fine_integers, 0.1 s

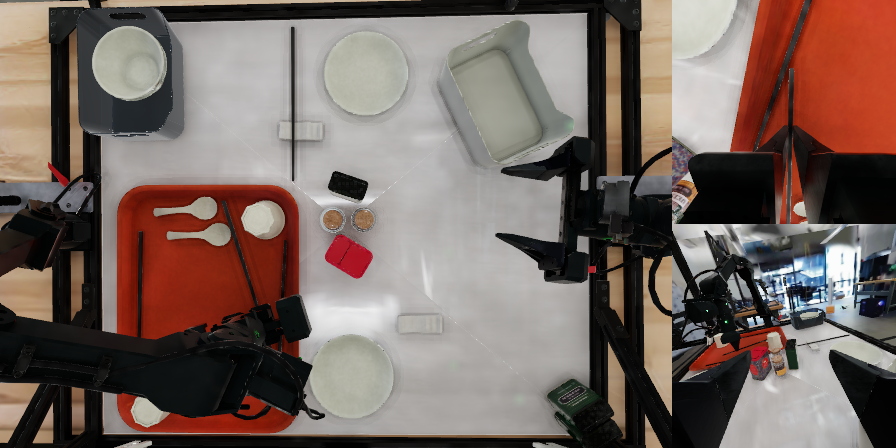R 31 -215 173, 15 99 -6, 97 -16 -17, 79. L -147 133 42, -1 -3 -100, -30 95 -3, 4. Camera 6 -9 697, 0 3 -100, -1 -100 -3
3073,-21541,17316,-14357,-10368,-11688,7864,-14690,13287,4167,4714,-30874,502,358

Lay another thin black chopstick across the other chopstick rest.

3082,-21541,17297,-14372,-10374,-11697,7977,-14379,10447,8133,8818,-28756,2679,0
